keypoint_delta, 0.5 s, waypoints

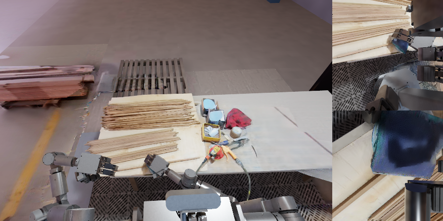R -74 1210 549, 8 96 26, 41 21 -89, 112, tips -58 -34 151, -100 -165 147, -71 -178 144, -6 -90 63. L -341 945 390, 9 100 3, 95 -9 31, 46, tips -57 82 129, -63 133 123, -41 159 128, -11 105 33. Camera 1239, -1 74 67, 100 1 0

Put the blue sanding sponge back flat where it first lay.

R500483500507504483491496517r500500500 L500500500504499502496500499t500501499i500499500m500499500r500500500
